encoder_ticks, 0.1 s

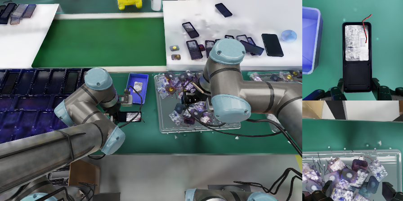R joints 87 -103 130 -117 -90 -3, 360 -192 136, 0 0 -100, 0 100 0, 87. L joints 48 -86 137 -141 -90 -131, 368 157 17, -1 0 -100, -100 0 1, 52. Camera 69 -7 756, 46 1 -89, -1 -100 -1
3036,876,3527,717,1022,2013,87,2599,1066,3611,443,1023,552,52

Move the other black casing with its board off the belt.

3036,876,3527,717,1022,2013,88,2599,1072,3614,435,1023,552,12
